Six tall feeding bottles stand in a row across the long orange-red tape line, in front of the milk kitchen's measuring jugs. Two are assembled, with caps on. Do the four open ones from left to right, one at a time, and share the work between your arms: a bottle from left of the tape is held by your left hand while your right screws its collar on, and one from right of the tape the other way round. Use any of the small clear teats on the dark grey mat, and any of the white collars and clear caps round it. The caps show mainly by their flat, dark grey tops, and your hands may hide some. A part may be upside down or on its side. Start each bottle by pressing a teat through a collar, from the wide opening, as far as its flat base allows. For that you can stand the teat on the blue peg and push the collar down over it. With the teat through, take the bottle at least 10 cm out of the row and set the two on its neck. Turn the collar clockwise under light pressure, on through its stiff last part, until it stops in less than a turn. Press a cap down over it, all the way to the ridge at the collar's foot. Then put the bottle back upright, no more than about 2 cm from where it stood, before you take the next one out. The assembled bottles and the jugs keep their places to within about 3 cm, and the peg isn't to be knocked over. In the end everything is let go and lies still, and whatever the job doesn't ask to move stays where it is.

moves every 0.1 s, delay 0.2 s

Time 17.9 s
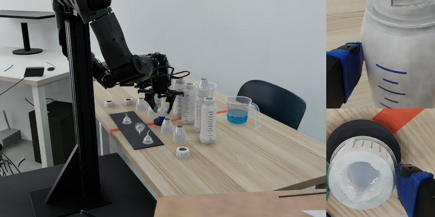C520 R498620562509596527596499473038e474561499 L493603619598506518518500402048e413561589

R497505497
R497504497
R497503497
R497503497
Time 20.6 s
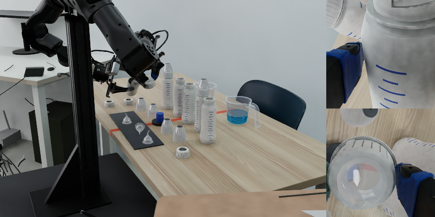C520 R486588562503579561554447566038e486548478 L473594580595530510481580443048e382549585

R491477498510461480490
R491479498510461479490
R490478499510461479490
R490478499509460480490
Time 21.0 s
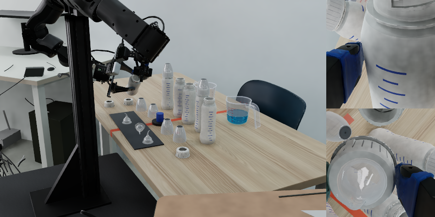C520 R481580562486571569494430571038e493537474 L474594580595530510481579442048e382549585

R490478499510460480490e507489503
R491481501509464481490e504498505
R492484504509469484490
R493489507507479490490 Le498500495
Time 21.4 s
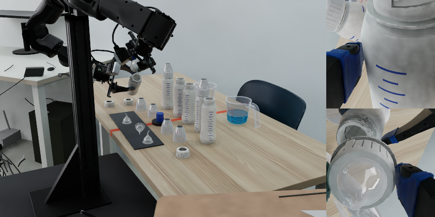C520 R474573560465570563437433540038e497531475 L474594580595530510481579442048e382549585

R497493508504489493490 Le498500495
R498496504502494497490e499508505
R499495503502497499490e497508501
R500496503
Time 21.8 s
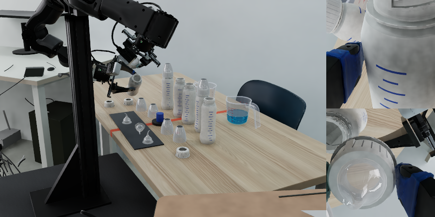C520 R473571562461570560427437527038e497531477 L474595579595531510480579442048e382550584

R499496502
R500496502
R500496502
R500497501
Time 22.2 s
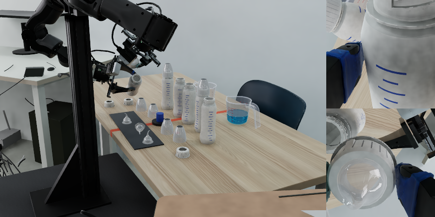C520 R473571562461569560428436527038e497533477 L474594579595531510481579442048e382549584

R500498501
hold
R502504501
R504510501
R507520502
R508528503
